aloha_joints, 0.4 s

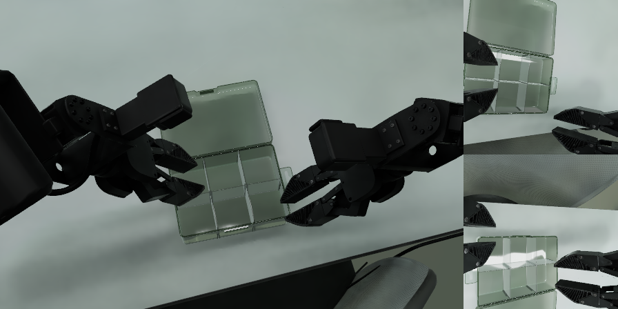R joints -58 -67 84 -120 -35 29 35, 357 -118 104, 2 58 -82, 100 -4 0, 21. L joints -71 39 -89 -100 43 43 -34, 426 9 102, -2 -54 -84, -100 -6 6, 33. Camera 149 19 845, 37 -9 -93, -24 -97 0
[-1.240, 0.672, -1.560, -1.751, 0.751, 0.754, -0.594, 0.30, -1.010, -1.170, 1.465, -2.091, -0.606, 0.514, 0.609, 0.19]

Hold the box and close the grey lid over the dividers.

[-1.115, 0.656, -1.371, -1.614, 0.934, 0.837, -0.526, 0.94, -1.010, -1.170, 1.465, -2.091, -0.606, 0.514, 0.609, 0.18]
